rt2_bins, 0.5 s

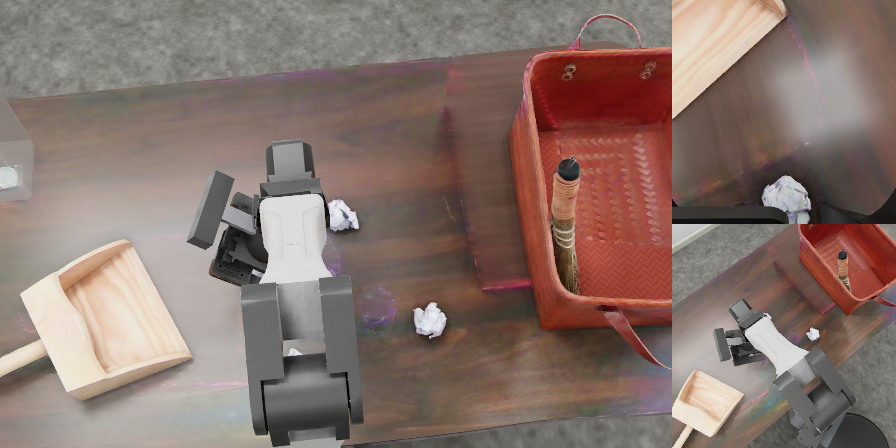R 320 -59 21, 27 42 -87, 79 -61 -4, 66. Camera -55 8 1050, 36 -16 -92, -41 -91 0

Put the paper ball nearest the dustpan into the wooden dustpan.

0 128 128 126 128 128 128 51
